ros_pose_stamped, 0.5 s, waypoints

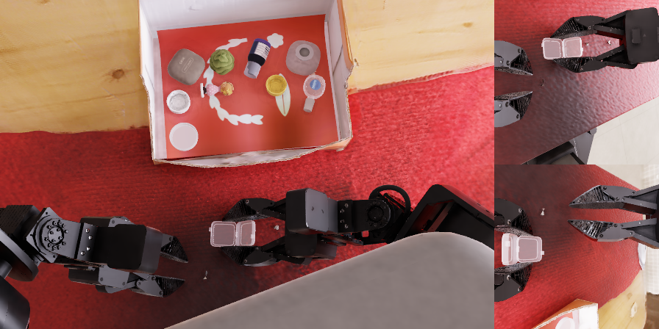R 281 34 10, 11 80 -59, 99 -14 0, 35. L 235 107 43, -15 -56 -82, -97 25 0, 22. Camera 152 21 907, 25 -3 -97, -11 -99 0
right_pose: {position: {x: 0.2815, y: 0.0345, z: 0.0098}, orientation: {x: -0.672, y: -0.586, z: -0.341, w: 0.297}}
right_gripper: {position: 0.0348}
left_pose: {position: {x: 0.2348, y: 0.1067, z: 0.0433}, orientation: {x: 0.585, y: -0.752, z: 0.185, w: 0.241}}
left_gripper: {position: 0.0219}

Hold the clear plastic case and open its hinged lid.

right_pose: {position: {x: 0.2865, y: 0.0360, z: 0.0116}, orientation: {x: -0.674, y: -0.583, z: -0.341, w: 0.298}}
right_gripper: {position: 0.0310}
left_pose: {position: {x: 0.2366, y: 0.1045, z: 0.0433}, orientation: {x: 0.585, y: -0.752, z: 0.185, w: 0.241}}
left_gripper: {position: 0.0240}
